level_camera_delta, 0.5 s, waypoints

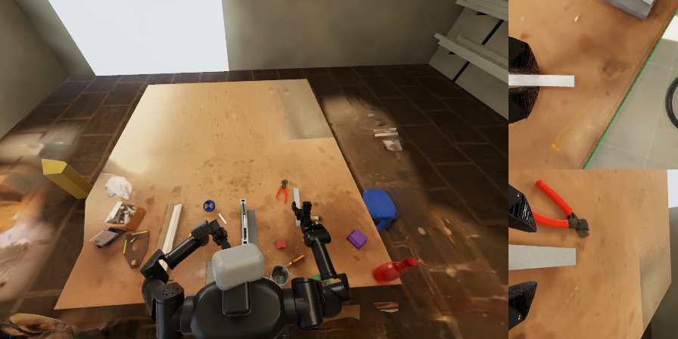R 305 1203 676, 4 45 89, 100 0 -5, 57. L -214 1294 430, 0 100 0, -84 1 -54, 12. Camera 1307, 0 78 63, 100 1 0

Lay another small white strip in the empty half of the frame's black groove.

R500500500500500500501 L501480499500500500488
